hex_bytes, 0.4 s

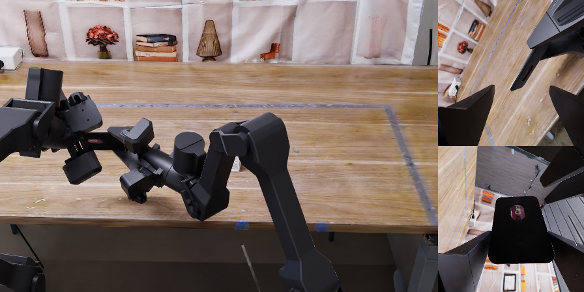R -212 691 1013, -84 -17 51, -1 -94 -33, 61. L -275 654 977, 17 60 78, 48 64 -60, 65. Camera 855, 0 57 82, 100 0 0

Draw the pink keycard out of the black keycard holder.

7FD7FB8008087F38008A58058048858008008003DC
